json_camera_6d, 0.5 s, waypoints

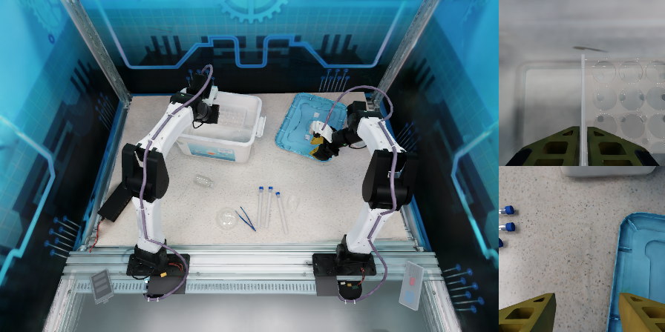R 231 -65 988, -68 23 70, 20 -85 48, 40. L -146 -186 1018, 11 -5 99, 98 16 -10, 2. Camera 959, 0 -50 -87
{"right": {"position": [0.231, -0.065, 0.988], "rotation": [-0.709, -0.467, -0.529, 0.204, -0.853, 0.480], "gripper": 0.040}, "left": {"position": [-0.146, -0.186, 1.018], "rotation": [0.151, -0.986, -0.064, 0.982, 0.157, -0.104], "gripper": 0.002}}

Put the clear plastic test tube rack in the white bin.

{"right": {"position": [0.231, -0.065, 0.988], "rotation": [-0.707, -0.468, -0.529, 0.204, -0.852, 0.481], "gripper": 0.040}, "left": {"position": [-0.145, -0.201, 1.022], "rotation": [0.145, -0.984, -0.104, 0.982, 0.156, -0.106], "gripper": 0.000}}
